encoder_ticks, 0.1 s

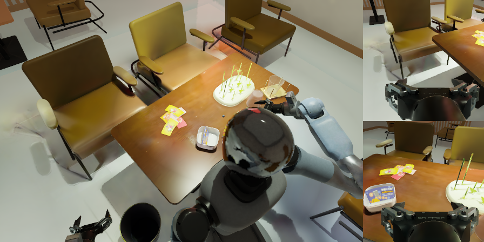R joints -131 52 111 123 53 -32 -50, 301 -449 180, 77 30 -56, 38 -92 2, 103. L joints 130 -52 -111 -122 -51 36 52, 292 457 169, 74 -31 -59, -37 -93 2, 103. Camera -105 327 1098, 49 -36 -79, -59 -81 1
555,2637,3306,3446,2650,1684,1484,103,3522,1457,787,663,1462,2459,2644,103

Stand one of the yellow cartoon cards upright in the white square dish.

555,2623,3304,3441,2648,1685,1483,103,3522,1457,787,663,1462,2459,2644,103
